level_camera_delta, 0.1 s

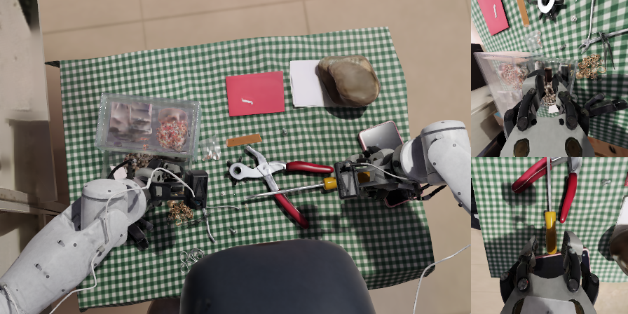R 241 1242 149, -50 86 -8, -14 0 99, 49. L -131 1241 155, 36 86 36, -5 41 -91, 13. Camera 1301, 0 99 15, 100 0 0

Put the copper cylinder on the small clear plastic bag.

R500500500500500500501 L506483499502484500487
